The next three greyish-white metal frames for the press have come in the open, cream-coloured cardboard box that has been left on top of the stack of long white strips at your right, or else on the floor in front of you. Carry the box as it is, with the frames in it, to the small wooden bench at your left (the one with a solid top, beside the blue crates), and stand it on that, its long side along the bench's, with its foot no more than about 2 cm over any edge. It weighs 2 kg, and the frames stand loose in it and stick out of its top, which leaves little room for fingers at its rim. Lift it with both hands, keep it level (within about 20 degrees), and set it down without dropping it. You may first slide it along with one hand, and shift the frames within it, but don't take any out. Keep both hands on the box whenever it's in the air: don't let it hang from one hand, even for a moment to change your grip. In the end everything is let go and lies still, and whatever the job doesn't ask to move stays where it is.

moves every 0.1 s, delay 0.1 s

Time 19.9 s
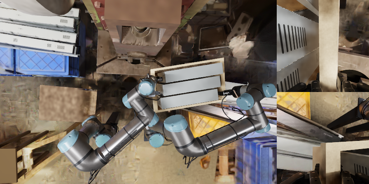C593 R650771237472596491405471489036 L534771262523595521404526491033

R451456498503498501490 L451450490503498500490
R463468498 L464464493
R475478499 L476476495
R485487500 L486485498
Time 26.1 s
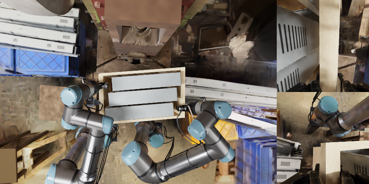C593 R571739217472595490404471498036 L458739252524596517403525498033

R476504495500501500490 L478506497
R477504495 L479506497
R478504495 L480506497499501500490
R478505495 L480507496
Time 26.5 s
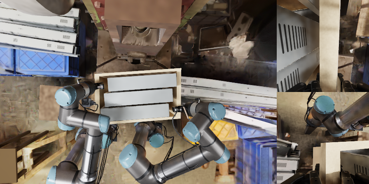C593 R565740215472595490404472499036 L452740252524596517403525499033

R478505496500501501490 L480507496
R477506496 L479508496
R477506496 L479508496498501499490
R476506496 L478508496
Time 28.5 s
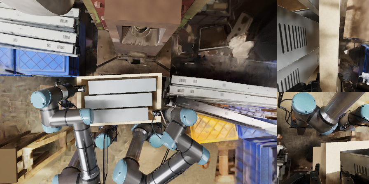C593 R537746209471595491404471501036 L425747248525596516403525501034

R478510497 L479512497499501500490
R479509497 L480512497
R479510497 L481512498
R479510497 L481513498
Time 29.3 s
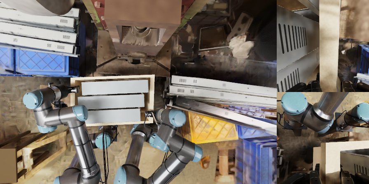C593 R527751207471595490404472502036 L415751247525596516403525502033

R478511498500501500490 L479514497
R479510498 L480514497
R479510498 L481514497
R479511498 L481514497499501499490
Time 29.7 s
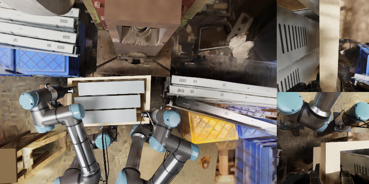C593 R521753206472595490404472502036 L410753246525596516403525502033

R479511498 L480514497
R478512498 L480514497
R478512498 L480515498
R478512497 L480515498
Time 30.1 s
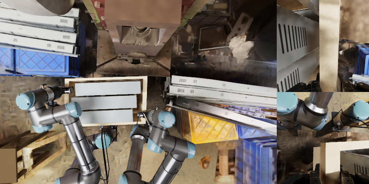C593 R516755205472595491404472502035 L405755245525596516403525503033

R478512497 L480515498
R479511498 L481514497
R479511498 L481515497
R479512498500501501490 L481515497
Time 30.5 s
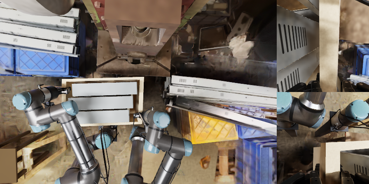C593 R511758204472595491404472502035 L400758245525596516403525503033

R479512498 L481515497
R479512498 L480516497
R478512498 L480516497
R478513498 L480516497
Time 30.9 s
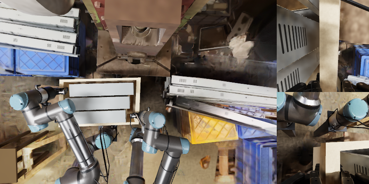C593 R506760203471595491404471503036 L395760244525596516403525503033

R478513498 L480516497498501499490
R479512498 L481516497
R480512498 L481516497
R479512498 L481515498
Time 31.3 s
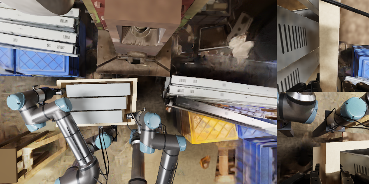C593 R501763202471595491404471503036 L390763243525596515403525504033

R479513498 L481515498
R479513498 L480516498
R479514498 L480516497
R479514499 L480516497
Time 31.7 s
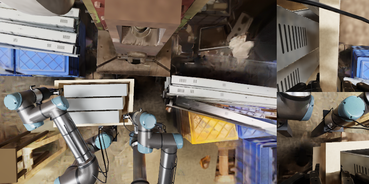C593 R496766201471595491404471503036 L385766243525596515403525504034

R479514498 L480516497
R480513499 L481516497
R480513498500501500490 L481516497
R480513498 L481516497
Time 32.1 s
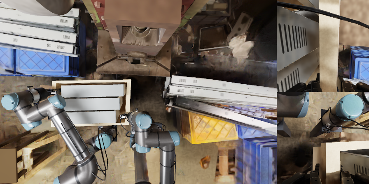C593 R491769200471595491404471503036 L380769242525596515403525504034

R479514498 L481517497
R479514498 L481517497
R479515498 L480517497499501499490
R479515498 L480517497
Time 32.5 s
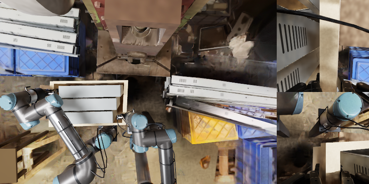C593 R486772199471595491404471504036 L375772241525596515403525504034

R479515498 L480517497
R480514498 L481516498
R480514498 L482516498
R480514498 L482516498
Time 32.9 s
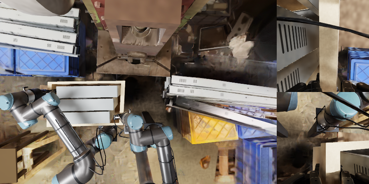C593 R482774198471595491404471504036 L371775241526596514403525505034

R479514498 L481516497
R479514498 L481516497
R479514498 L480517497
R479515498500501500490 L481517497
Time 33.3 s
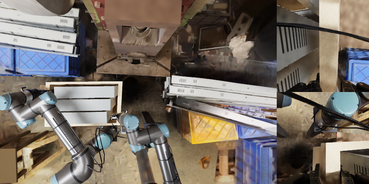C593 R476778197471595491404471504036 L366778240526596515403525505034

R479515497 L481517497
R480514498 L482517497
R480514498 L482517497
R480514498 L482517497499501500490
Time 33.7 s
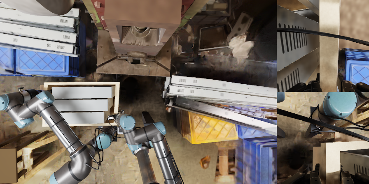C593 R471781196471595492404471505036 L361781240526596515403525505034

R480515498 L481517497
R479515498 L481517497
R479515497 L481517496
R479515497 L481518496
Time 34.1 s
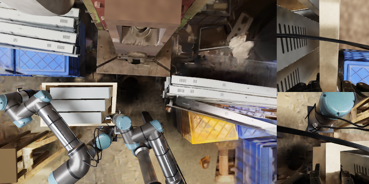C593 R467783196471595492404471505036 L357784239525596514403525505033

R479515497 L481518496
R480514498500501500490 L482517497
R480514498 L482517497
R480515498 L482517497
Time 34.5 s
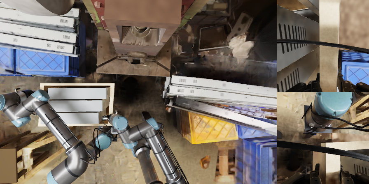C593 R462787194471595492404471505036 L352787238525596514403525506033

R480515498 L482517496
R480515497 L482518496
R480516497 L482518496499501499490
R480516497 L482518496
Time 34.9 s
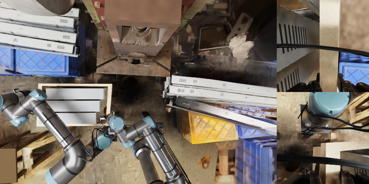C593 R457790193471595492404471506036 L347790238525596514403525506033

R480516497 L482518496
R481515497500501500490 L483517497
R481515497 L483517497
R480515497 L483517497
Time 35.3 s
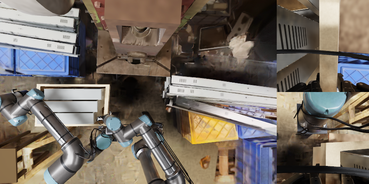C593 R452793192471595492404471506036 L343794237525596514403525507033

R480515497 L482518496
R480515497 L482518496
R480516496 L482518496499501499490
R480516496500501500490 L482518496
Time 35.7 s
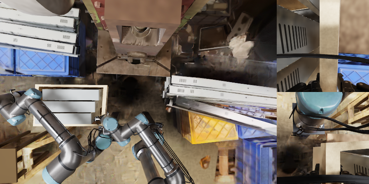C593 R447797191471595492404471506036 L338797236525596514403525507033

R480516496 L482518496
R481515496 L483517496
R481515496 L483517496
R481515496 L483518496
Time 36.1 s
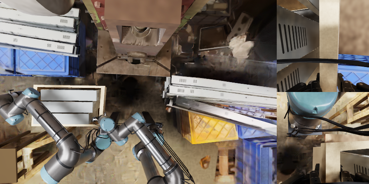C593 R443800190471595492405471507036 L334800236526596514403525507033

R480516496500501500490 L483518496499501499490
R480516496 L483518496
R480516496 L483518496
R480516496 L483518496
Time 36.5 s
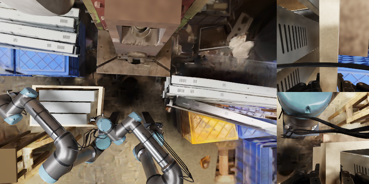C593 R438803188470595492405471507036 L329803235526596514403525508033

R480516496500501500490 L483518496
R481515496 L484518496
R481515496 L484518496499501499490
R481515496501502500490 L484518496
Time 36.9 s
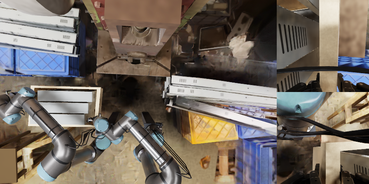C593 R434807187470595492405471508036 L325807234526596514404525508033

R480515495 L483518496
R480515495 L483518496
R480515495 L483518496499501499490
R480515495 L483518496
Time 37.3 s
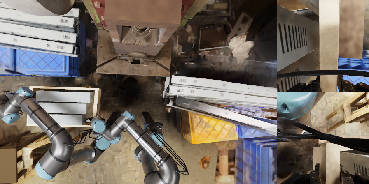C593 R429810185470595493405471509036 L321810233526596513404525509034

R480515495 L483518496
R481514496 L484517496
R481515496500501500490 L484517496499501500490
R481515495 L484518496
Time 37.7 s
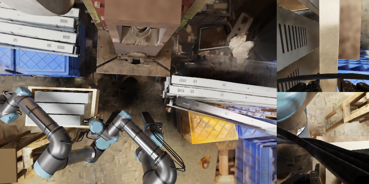C593 R424813184470595493405471509036 L316813233526596513404525510034

R480515495 L483518496
R480515495 L483518496499501499490
R480515495 L483518496
R480515495500501500490 L483518496
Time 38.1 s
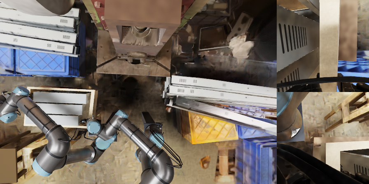C593 R420816183470595493405471510036 L313816232526596513404525510033

R480515495 L483518496499501499490
R481514495 L484518496
R482514495500501500490 L485517496
R483513495 L487516496499501499490
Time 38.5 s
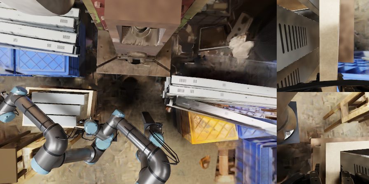C593 R415819181470595493405471511036 L308819231526596513404525511034

R485512496 L488515496
R486511496 L489514497
R487510497500501500490 L490513497
R489509497 L491512497500501499490
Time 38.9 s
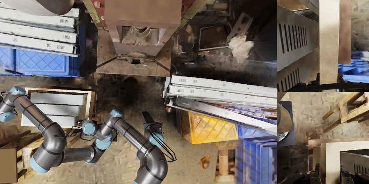C593 R412822180470595493405471511036 L305822231526596512404525512034

R490509498 L492512497
R491508498 L493511498
R492508499 L494510498
R492507499 L495510499
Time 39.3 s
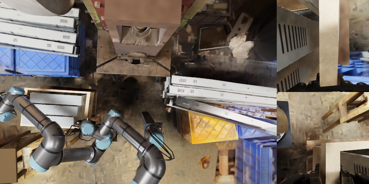C593 R409823179470595493405471512036 L303824230527596512404525512034

R493506499 L495509499
R493506499 L496509499
R494505499500501500490 L497508499
R495505500 L497508499
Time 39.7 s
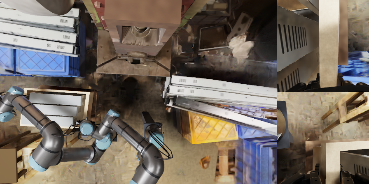C593 R408825178470595493405471512036 L301825230527596513404525513034

R495505500 L498507499
R496505500 L498507498
R496504500 L498507498
R496504500 L498507498499501499490
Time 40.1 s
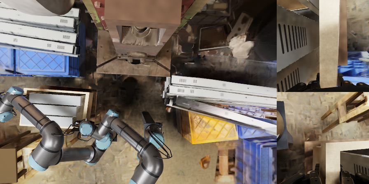C593 R407825178470595493405471513036 L300825230527596513404525513034

R496504500 L498507498
R496504500 L498507499
R496504500 L498507498
R496504500 L498507499
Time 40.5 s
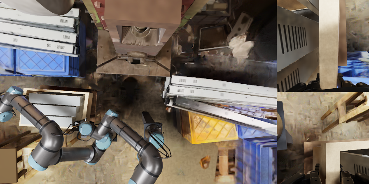C593 R406826177470595493405471513036 L300826230527596512404525513034

R497504500 L498507498
R497504500 L499507498
R497504500 L499507498
R498504501 L500506499
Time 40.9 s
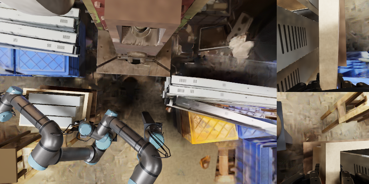C593 R405826177470595493405471513036 L299827229527596512404525513034

R498503501 L500506499
R499503501 L500505499
R499502501 L501505499
R499502501 L501505499
R499502501 L501505499
R499502501 L501505499
R500502501 L501505499
R500503501 L501506499
R500504501 L502506499
R500505501 L501507499
R500506502 L501508499
R500506501 L502509499
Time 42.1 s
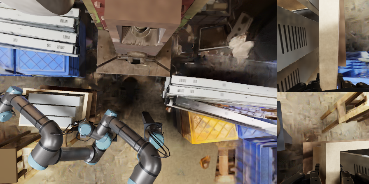C593 R405827177470595494405471513036 L298827230527596512404525513034

R500506501 L502509499
R500506501 L502509499
R500506501 L502509499
R500506501 L502509499
